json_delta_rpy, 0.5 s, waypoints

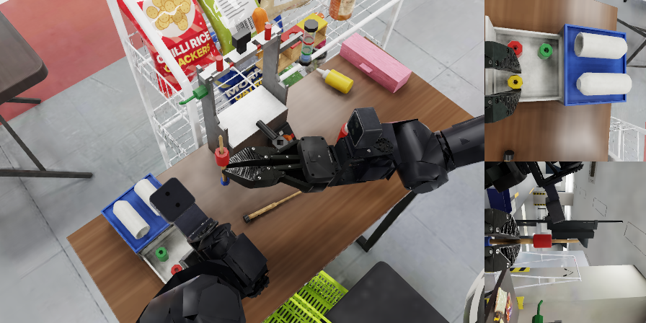R 428 127 201, 51 83 20, 85 -52 0, 7. L 402 233 49, 42 1 -91, 5 -100 1, 24. Camera 178 310 774, 38 -31 -87, -65 -76 -1

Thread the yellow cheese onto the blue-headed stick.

{"right": {"grip": 0.00}, "left": {"position": {"x": -0.3, "y": 1.2, "z": 12.3}, "rotation": {"roll": 0.5, "pitch": 0.1, "yaw": 0.1}, "grip": 0.00}}
